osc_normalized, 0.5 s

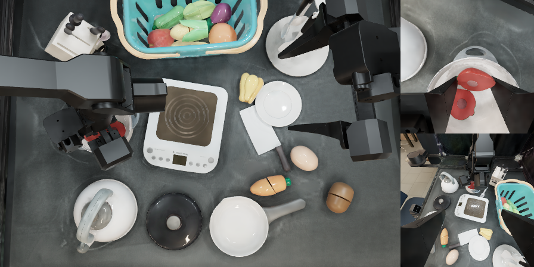R -15 -110 311, -4 76 -64, 100 4 -2, 86. L -10 219 38, -17 35 -92, 90 45 0, 48. Camera -110 9 706, 12 -1 -99, -6 -100 0

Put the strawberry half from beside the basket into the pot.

[0.000, 0.000, 0.000, 0.000, 0.000, 0.000, -1.00, 0.000, 0.005, -0.044, 0.000, 0.000, 0.000, -0.03]
